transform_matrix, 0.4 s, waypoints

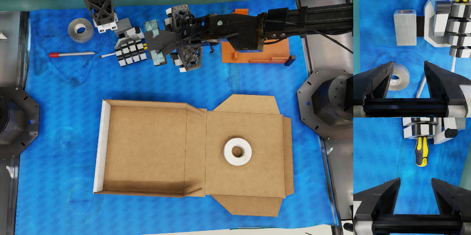R 174 -13 92, 32 41 -85, 89 19 42, 43. L 260 161 89, -1 4 -100, -97 -24 0, 40. Camera -170 -7 771, 20 -1 -98, -6 -100 0
right matrix: -0.333 0.888 0.317 0.174 0.891 0.185 0.415 -0.013 0.309 0.421 -0.853 0.092; gripper: 0.043
left matrix: 0.241 -0.971 -0.011 0.260 -0.970 -0.241 0.039 0.161 -0.040 0.002 -0.999 0.089; gripper: 0.040

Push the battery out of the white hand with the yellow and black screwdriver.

right matrix: -0.334 0.885 0.324 0.186 0.888 0.181 0.423 0.009 0.315 0.429 -0.846 0.080; gripper: 0.044
left matrix: 0.251 -0.968 -0.002 0.264 -0.968 -0.251 0.017 0.155 -0.017 -0.003 -1.000 0.072; gripper: 0.041
